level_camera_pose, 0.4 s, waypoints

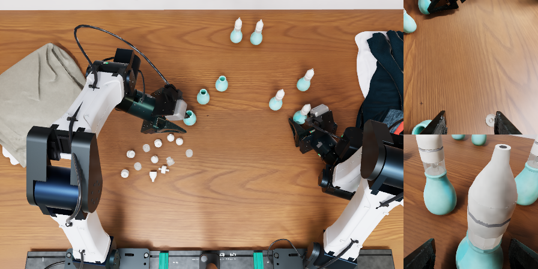R 284 880 358, -40 34 85, 90 -1 43, 59. L -40 768 298, 80 58 -15, -18 0 -98, 38. Camera 908, 1 94 33, 100 -1 0
R571720339460534585590499543059 L490692324580558485482500402038

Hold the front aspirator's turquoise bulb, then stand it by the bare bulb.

R572722340462536585591501540059 L490692324580558485482499402039
